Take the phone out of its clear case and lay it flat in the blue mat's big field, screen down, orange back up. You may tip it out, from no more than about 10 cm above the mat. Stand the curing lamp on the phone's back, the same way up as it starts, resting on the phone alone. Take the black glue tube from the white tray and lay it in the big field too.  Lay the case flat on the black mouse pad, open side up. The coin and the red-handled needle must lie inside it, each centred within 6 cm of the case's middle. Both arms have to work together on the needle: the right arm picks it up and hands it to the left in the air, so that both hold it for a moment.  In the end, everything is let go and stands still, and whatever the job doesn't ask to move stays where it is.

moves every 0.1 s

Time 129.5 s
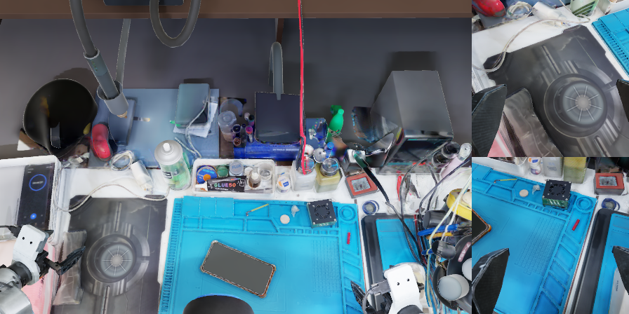C564 R565719296471561574594505532083e571714231 L405725314541558570589493454082e411716249

L506502500501503499500
L512503500502506498500
L529507500504515497500
L543509500505522495500
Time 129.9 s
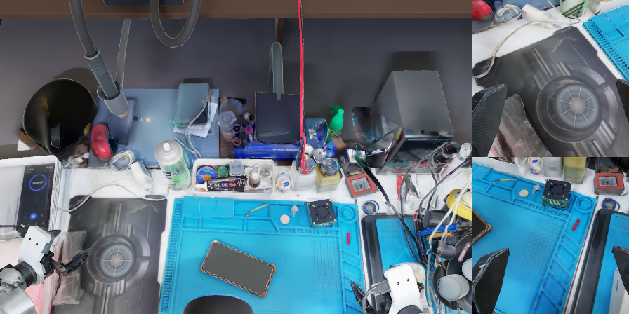C564 R565719296471561574594505532083e571714231 L411727315549555568584492446082e411718249

L558513499505529493500e501507498
L565515499505534493500e501504502
L570516498504536492500
L570514499503536493500
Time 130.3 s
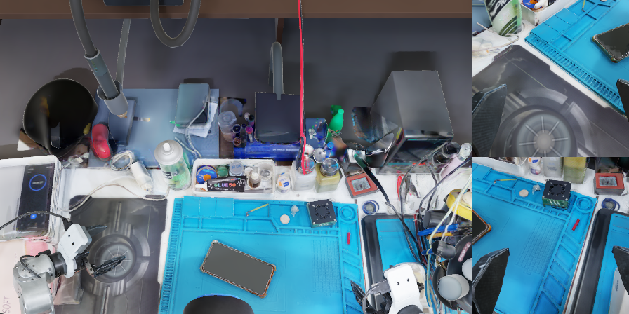C564 R565719296471561574594505532083e571714231 L433732316576546546556490418082e412721252

L569518497499536496500
L567520496497536498500
L566523494494536502500e507495543
L565524492493536505500e514502550
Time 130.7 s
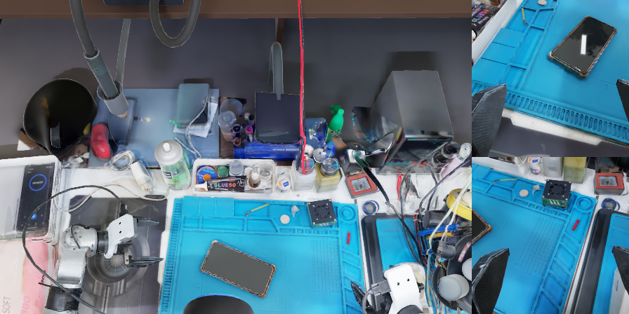C564 R565719296471561574594505532083e571714231 L457737317588546509515491402082e414721266

L562527491492535508500
L560530492493535511500
L551527494495531513500
L543522496497527514500
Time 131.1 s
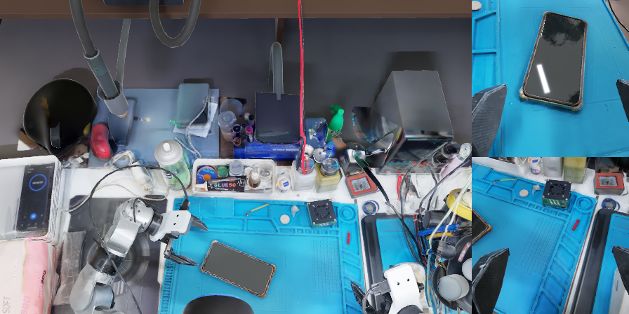C564 R565719296471561574594505532083e571714231 L479744315579554470474485405082e424725285

L529516498499519511500e527491530
L519510499500513507500
L509505499500507503500
L506499499500504500500
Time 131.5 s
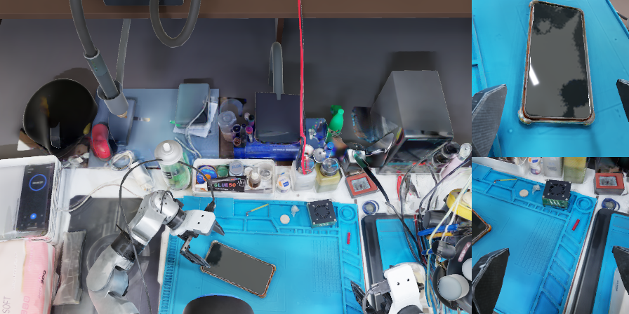C564 R565719296471561574594505532083e571714231 L485749315569559458463479410082e430723293

L503495501
L504494501
L504494501
L504494501502502499500
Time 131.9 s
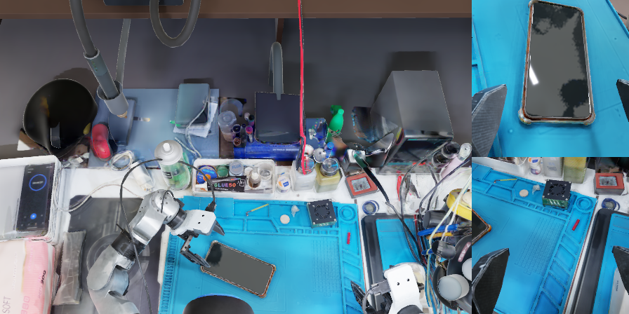C564 R565719296471561574594505532083e571714231 L486749315568560458462480410082e430723293

L503495501
L502497500
L501498500
hold
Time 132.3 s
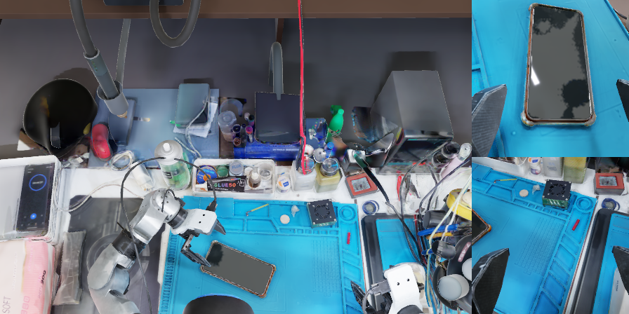C564 R565719296471561574594505532083e571714231 L486748315568560458461481410082e431723293

hold
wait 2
L501503499
L502506499
L505513497
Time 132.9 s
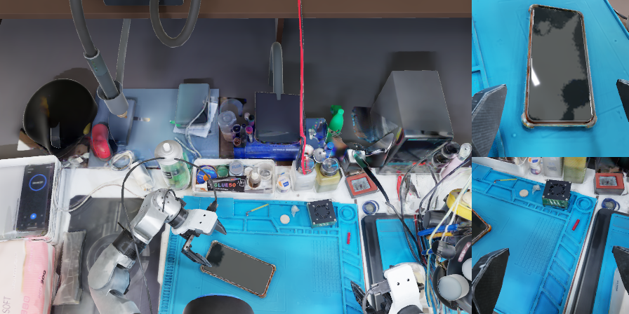C564 R565719296471561574594505532083e571714231 L487749315568559457461481410082e431723293

L506519495e498502498
L506523495e498502498
L506523493
L504518494
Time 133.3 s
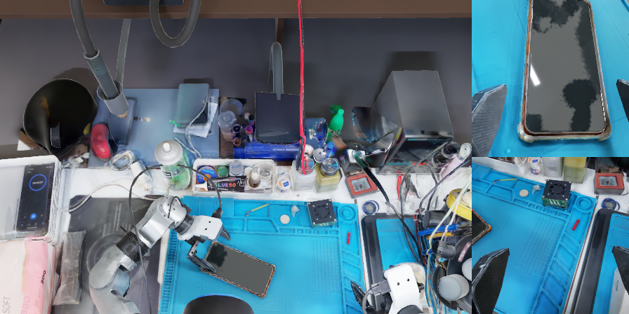C564 R565719296471561574594505532083e571714231 L489756313568560458461481410082e431724293

L501514494
L498509494502499500500
L497506493
L497504493504500499500e490494494
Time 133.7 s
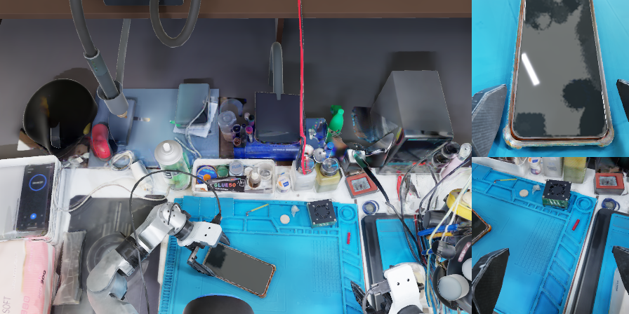C564 R565719296471561574594505532083e571714231 L488759311568560459462482409082e429725291

L499503495505500497500e490493494
L499503494506500496500
L501504494507500496500
L501504495507501496500
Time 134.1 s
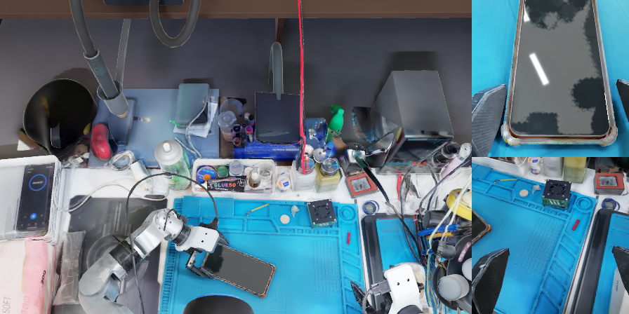C564 R565719296471561574594505532083e571714231 L488760311571561465462491408082e426724289

L501504496507501496500
L500503497506501497500
L499502498504500498500
L499502498
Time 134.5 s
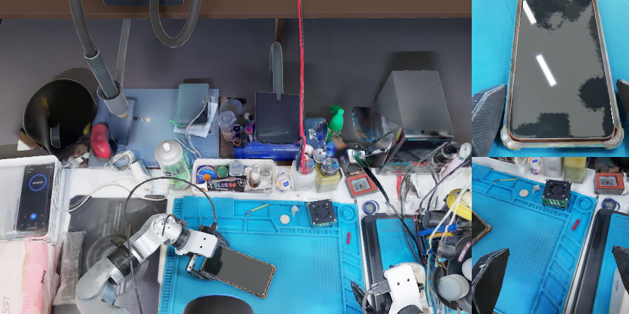C564 R565719296471561574594505532083e571714231 L488760310573561469462498408082e425724287

L499501499
hold
hold
L499501499
hold
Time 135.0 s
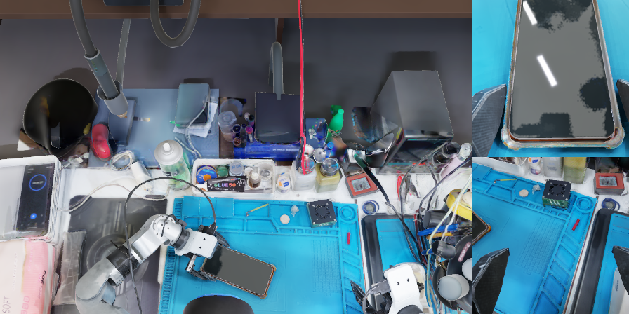C564 R565719296471561574594505532083e571714231 L488760310573561469462499408082e425724287

hold
L500501499500500501460
L500501499500500501460
L500501499500500501460
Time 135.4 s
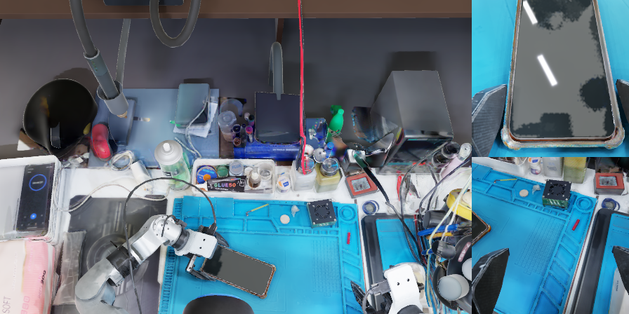C564 R565719296471561574594505532083e571714231 L488760310573561469462499407081e424724287

L500501499500500500460
L500501499500501500460
L500498499
L500496500
L504489500504500498490
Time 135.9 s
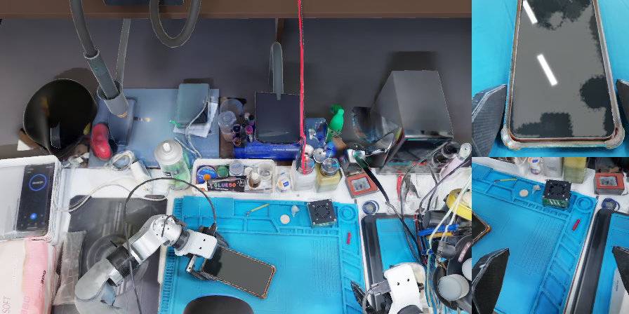C564 R565719296471561574594505532083e571714231 L488760310573561469462499408081e424724287

L509482502508499497490
L518476505517498493490
L525472508523498490490
L529474508530498489490
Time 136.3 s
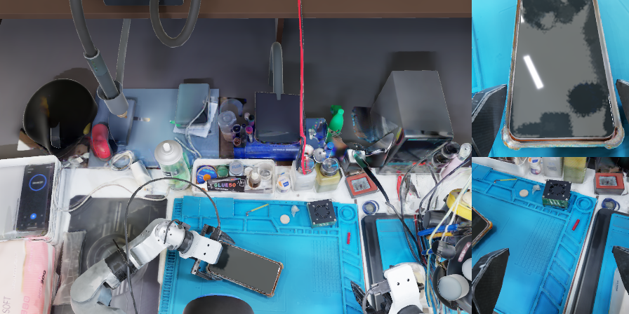C564 R565719296471561574594505532083e571714231 L493754311576562482463518409081e423722286

L530477509534498488490
L530479509537498488490
L530481509537498489490
L531481508538499490490
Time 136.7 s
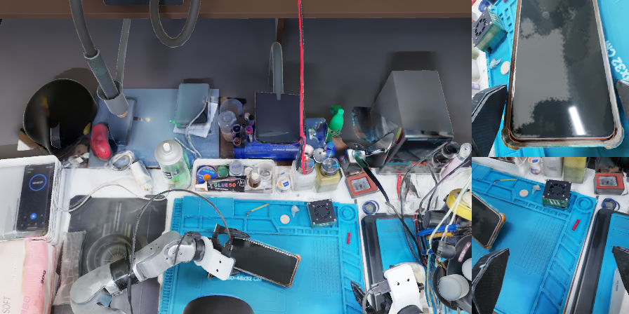C564 R565719296471561574594505532083e571714231 L503748314583556508469557424081e423724286

L529484507537500491490e511516505
L526486507537500492490e511518504
L524486508538500491490
L520486509539501492490
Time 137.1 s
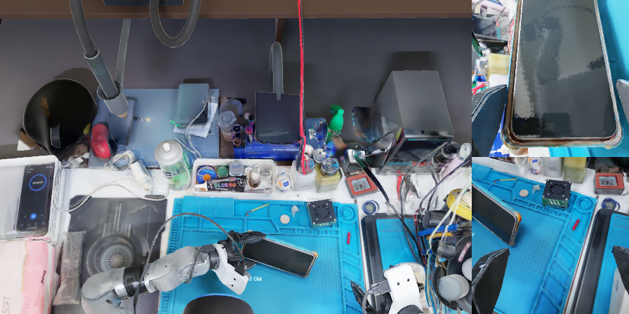C564 R565719296471561574594505532083e571714231 L512744316586542529474586455081e427729287

L517488505537503492490
L513489503534504492490
L510491501532505492490
L506493501530505492490
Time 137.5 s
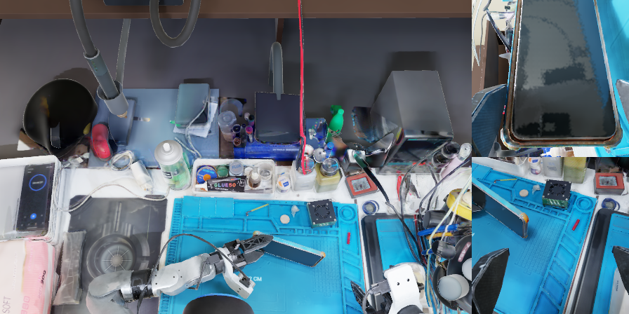C564 R565719296471561574594505532083e571714231 L516742318589523538478597493081e428732287

L504493499528506492490
L503494498526506492490
L503494497526506492490
L502494497525506492490
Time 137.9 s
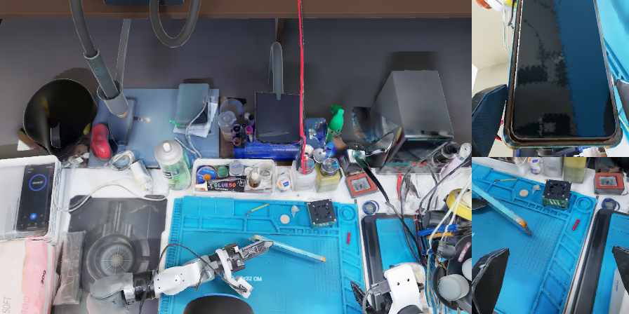C564 R565719296471561574594505532083e571714231 L516741317593505537485596524081e429734286

L502493497525506492490
L502494497520505494490e504509497
L502496497517505495490e504508497
L499496500511503496490
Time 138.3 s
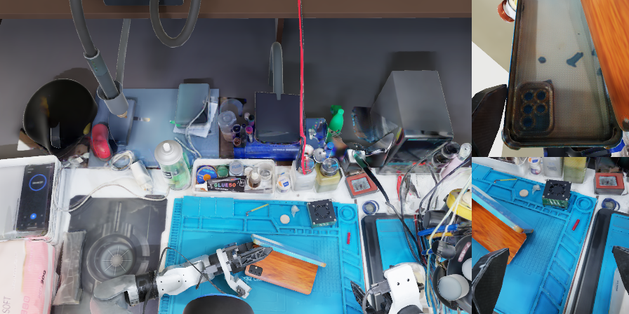C564 R565719296471561574594505532083e571714231 L517740317594493532492589545081e429736285

L498494502507502497490
L493495505503501498490
L489496509
L485496512
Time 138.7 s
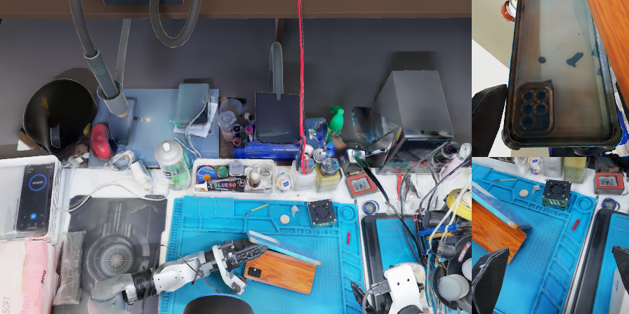C564 R565719296471561574594505532083e571714231 L514740319595491531492587549081e428735284

L484495514
L487496511
L491496508
L495496504
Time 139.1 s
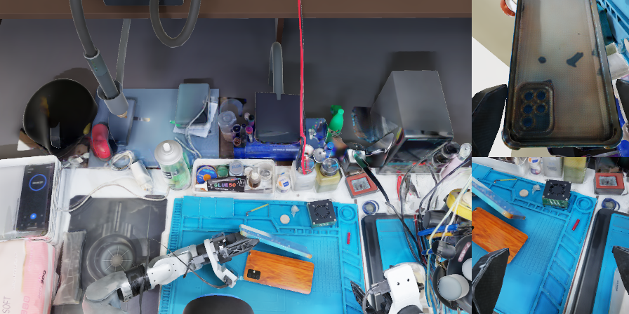C564 R565719296471561574594505532083e571714231 L509740322595491531493587549081e426732284

L498496503
L500496502
L500496501
L500496501
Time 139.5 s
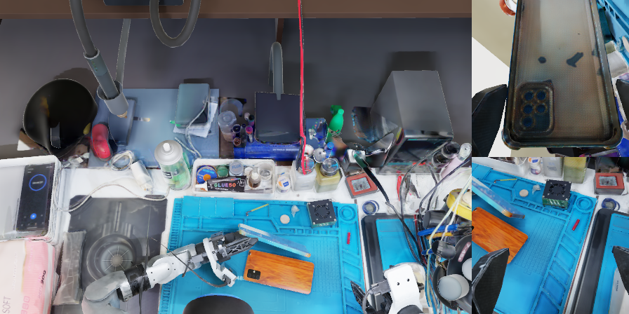C564 R565719296471561574594505532083e571714231 L509740322595491531493587549081e426732284

L500495500
L500496501
L500498500
hold
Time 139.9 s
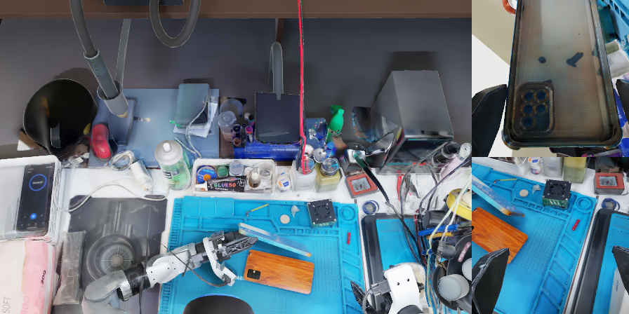C564 R565719296471561574594505532083e571714231 L509739322595490530494587549081e426731284

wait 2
L494499501496500500490
L488498501492500501490
L475496501481500502490
Re497493492 L465494500473500502490
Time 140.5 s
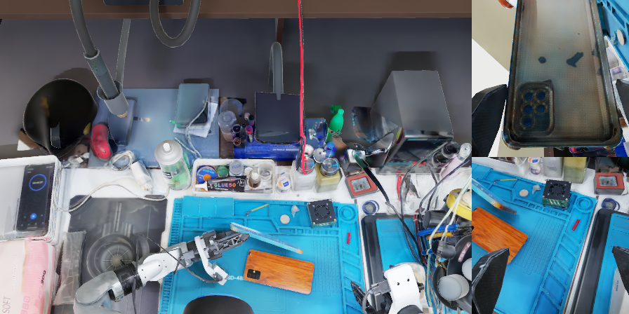C564 R565720296472561574595505532083e571713231 L502739324594496533491592537081e422727282

Re496491491 L456495500463498503490
R498498501 L454496499458496504490
R499496502 L453498499455493504490
L454500500455491505490
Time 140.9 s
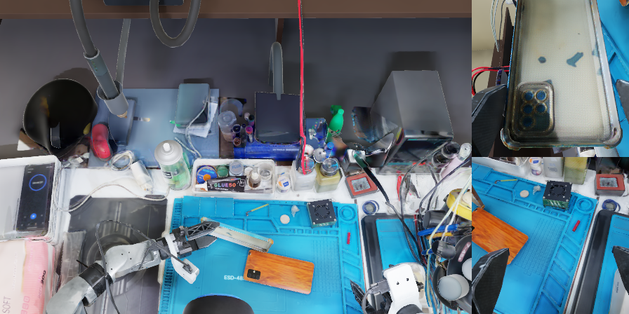C564 R565719296471560574594505533083e570712229 L484738325591519537484598490081e415714275

Re496492492 L453504499455488503490
Re496491491 L452504499456486502490
R499501503501499499500 L450507499457482499490
R498503507502499498500 L449507499459479497490
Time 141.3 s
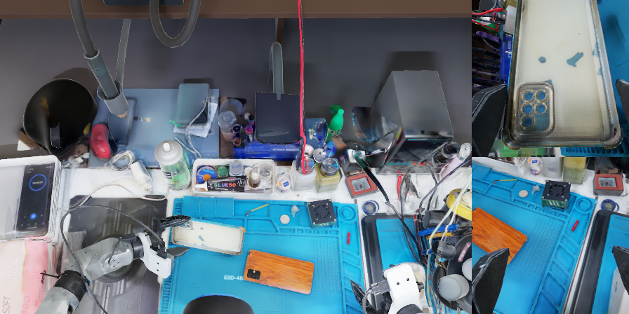C564 R565719297472560575594504533083e570711228 L468741324584541537488579440081e413706268

R494515517502497494500 L448510499460476496490
R490524526503496491500 L447512499461474496490
R484535539504495488500 L445514499462472495490
R482543547505497487500 L444515498463471494490
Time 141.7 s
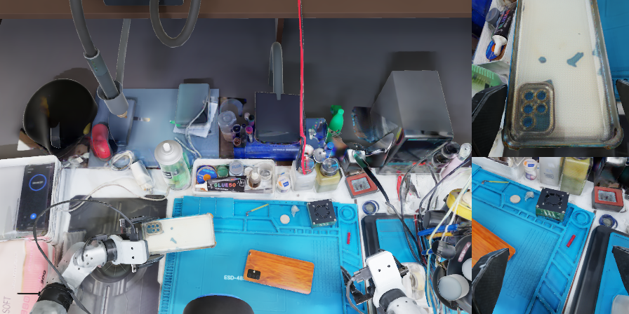C564 R561726308475557578593491536083e572715233 L450744322575553539514545412081e413702262

R480548552503502493500 L442517497466468492490
R480550553501507500500 L440518496469465491490
R481548546498512509500 L441521495474466490490
R483548539495515514500 L444521495479469491490
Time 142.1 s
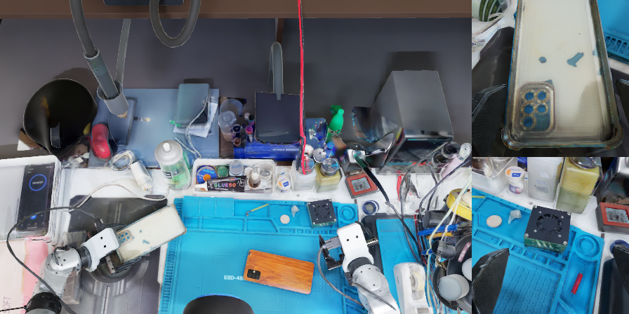C564 R555739327482552584596490527083e574722247 L432751320567559546550510414081e413700259

R488538525495513513500 L454520495486477494490
R491530515495509510500 L463518495491484497490
R496518505496505506500 L474514496495491499490
R497508501498502503500 L481510496498495501490
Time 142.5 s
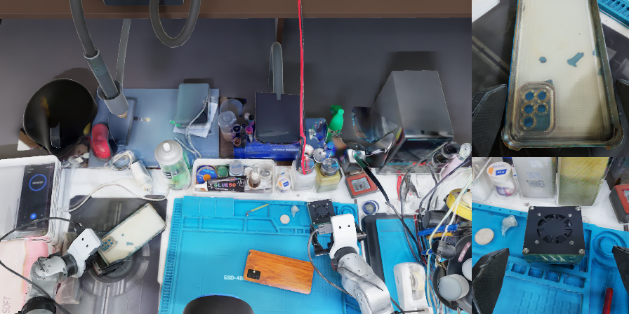C564 R552748333485554583599501517083e573727254 L422756320562560551564498423081e413702261

R498503498 L487506497499497501490
R498501499 L490504496
R498501499 L492502497
R498501499 L492503496
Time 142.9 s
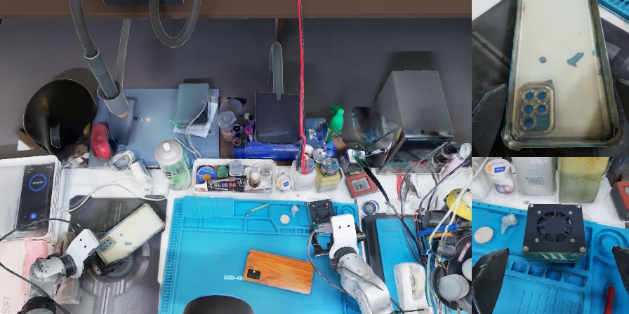C564 R552749333486555582599502516083e572727254 L422757320562559551565498424081e412703261

L492503496498498502490
L492503496498498502490
L494502497
L495501498
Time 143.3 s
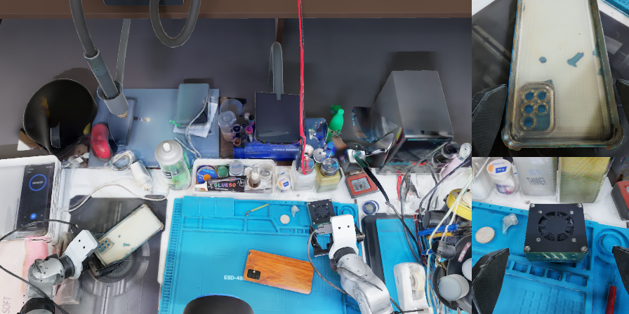C564 R552749333485555582599502516083e572727253 L420757319561561551566498424081e412703261

L497501498
L498501499
hold
hold
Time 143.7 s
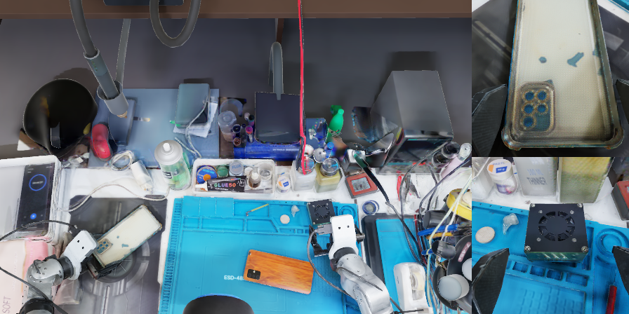C564 R552749333485555582599502516083e572727253 L419757318560561551566498425081e412703261

L500503500
L500506500
L501508500
L502508501
L501508502
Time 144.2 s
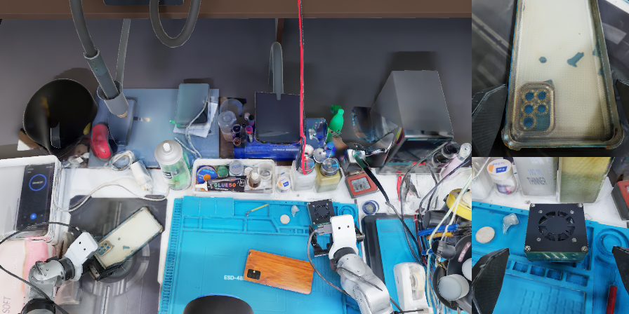C564 R552749333485555582599502516083e572727253 L420760318560562551566498425081e412704261

L500508501
L500509500
L500500500500500500490
hold
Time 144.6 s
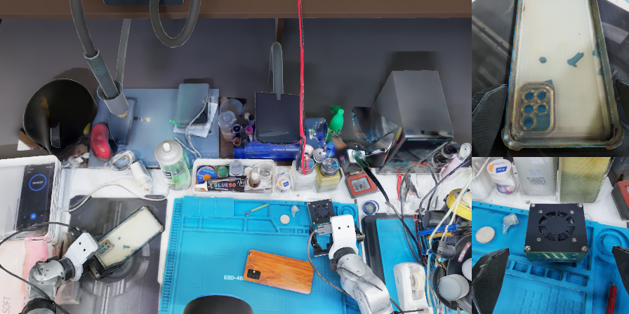C564 R552749333485555582599502516083e572727253 L419760319561561551565499424081e412705262

hold
hold
hold
R499501501
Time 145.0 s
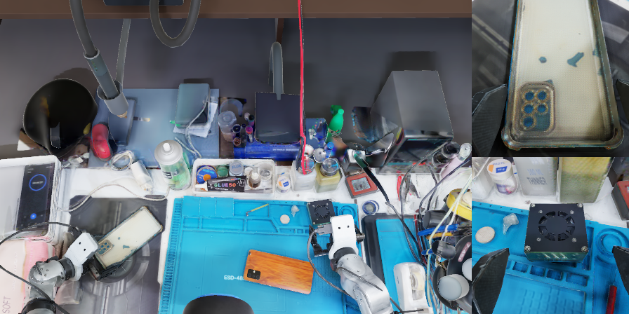C564 R552749333485555582599502516083e572728254 L419760319560561551565499424081e412705262

R499503503500501500500
R498507508
R498511513501503500500
R499515517500503499500
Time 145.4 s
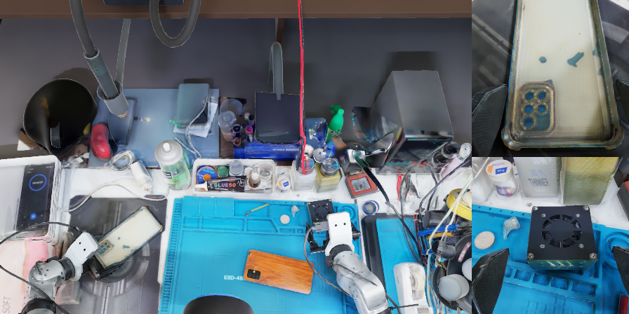C564 R550751336486554583599503515083e571730256 L419760319560561551565499424081e412705262

R499517518
R500515516
R500514513
R500509509
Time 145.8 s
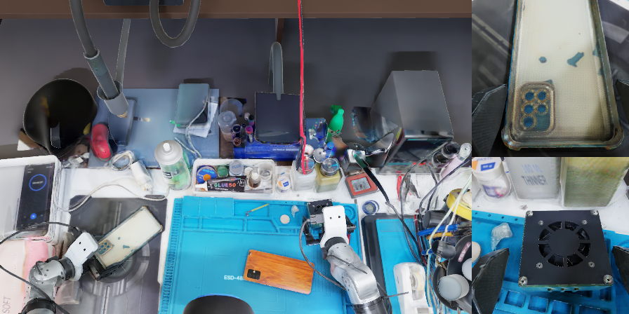C564 R550756341487555583599502514083e569732261 L419760319560561551565499424081e412705262

R501505506
R501501503
R500500502
R499499502501500500460
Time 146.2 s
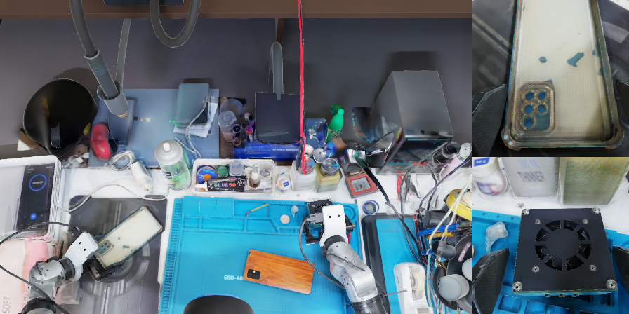C564 R550757342488555582599502513076e569733261 L419760319560561551565499424081e412705262

R500499502501500500460
R500498502501500500460
R500498501501500499460
R500498501501500500460
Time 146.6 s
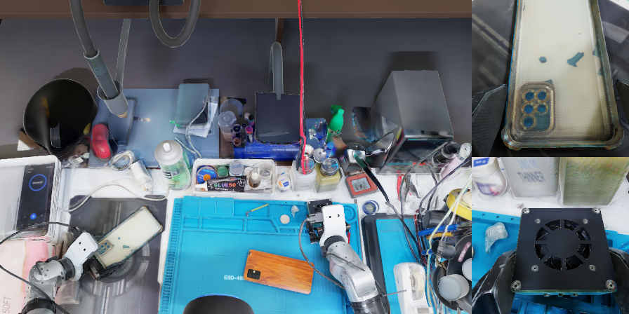C564 R550757342488555583599502513062e569733261 L419760319560561551565499424081e412705262

R500498501501500500460
hold
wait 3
R499497500
R499495499
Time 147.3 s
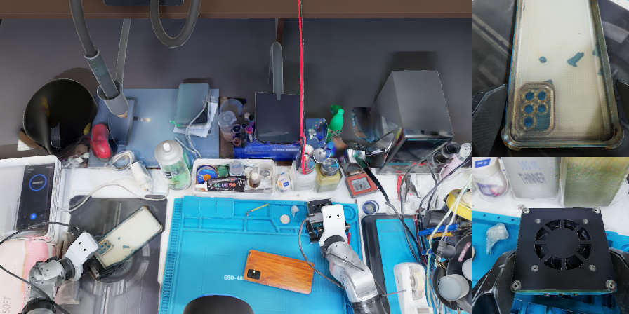C564 R550757342488554583599502514062e569733261 L419760319560561551565499424081e412705262

R498489493500498500490
R497486485499496500490
R493486474499488500490
R488487467500480500490
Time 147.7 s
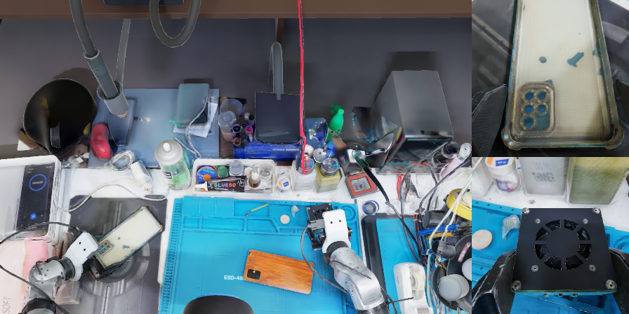C564 R548754335481556581597502522062e571729257 L419760319560561551565499424081e412705262

R484489464501470501490
R482490466503464501490
R483493466503461500490
R483496465503460499490
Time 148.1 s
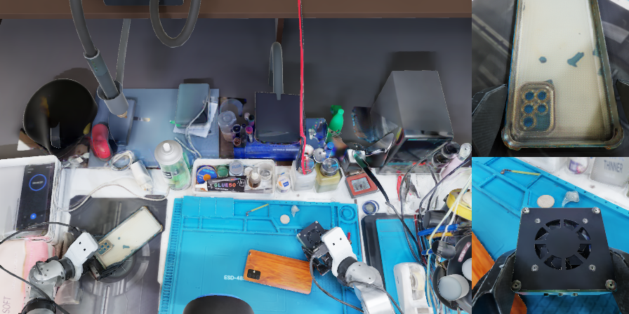C564 R542751322447554565579504562062e574723247 L419760319560561551565499424081e412705262

R485498464502460499490
R485500463501460499490
R487503464500464499490
R488505466499467499490
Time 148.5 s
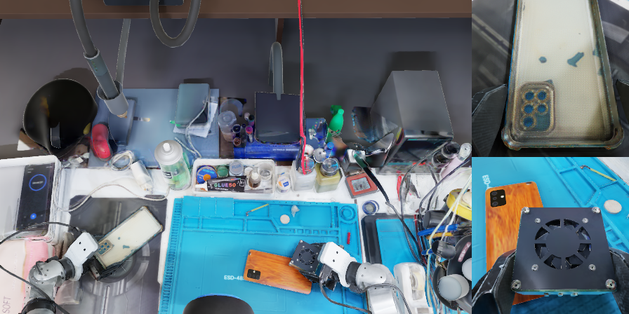C564 R536750310423553535542501591062e574721247 L419760319560561551565499424081e412705262

R492505475498477500490
R496505482498484500490
R499504490497493500490
R501503495498498500490
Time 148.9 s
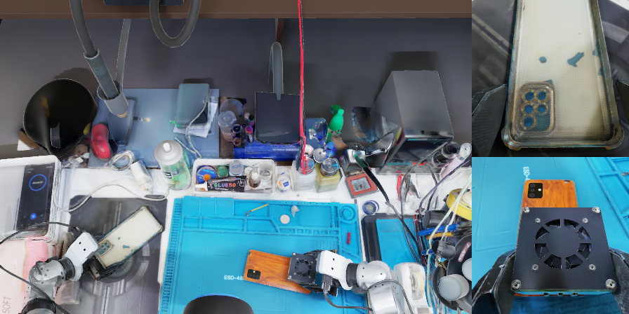C564 R534751304418553520523500597062e574722248 L419760319560561551565499424081e412705262

R501502498
R501502498
R501502499
R501502499
R501501499
hold
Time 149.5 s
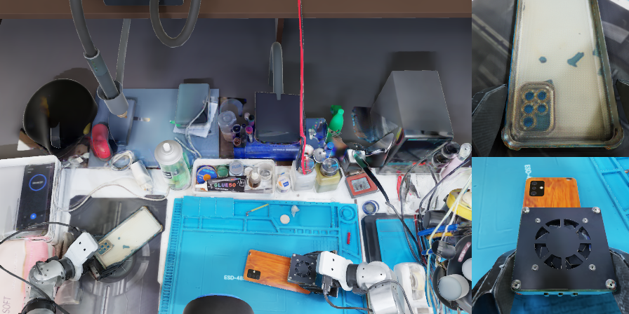C564 R534751304418554519524501597062e574721248 L419760319560561551565499424081e412705262

hold
hold
hold
R498500500
R495501501
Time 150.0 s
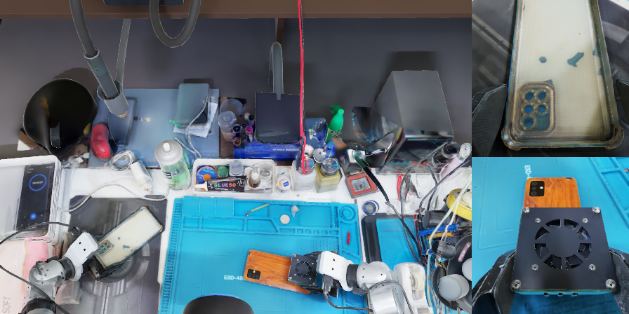C564 R534751304418554519524502597062e574721248 L419760319560561551565499424081e412705262

R486502502
R479503502500499500490
R475504502
R474506502
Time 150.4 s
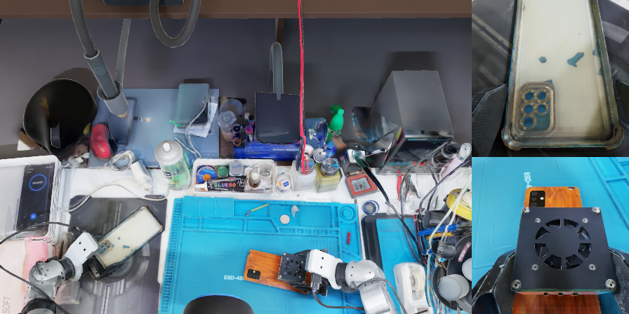C564 R527752305418553519524502597062e574722250 L419760319560561551565499424081e412705262

R479508502500499500490
R484510501
R491509500
R495508499
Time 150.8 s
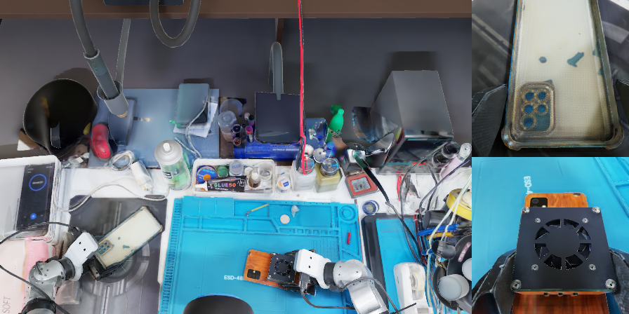C564 R522755305418554518524503597062e574724252 L419760319560561551565499424081e412705262

R498506499
R498504500
R499502501
hold
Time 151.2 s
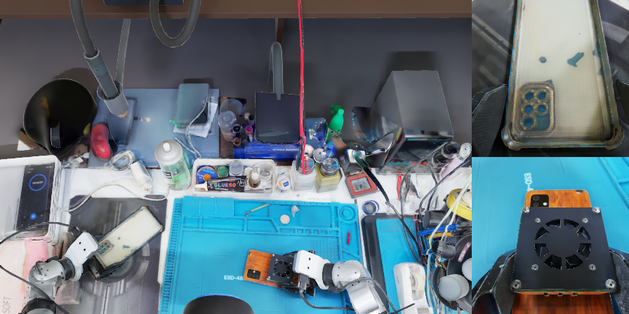C564 R522756305418554518523503597062e573725252 L419760319560561551565499424081e412705262

R499501500501499500521
R499501500501499500521
R499501500500499500518
hold
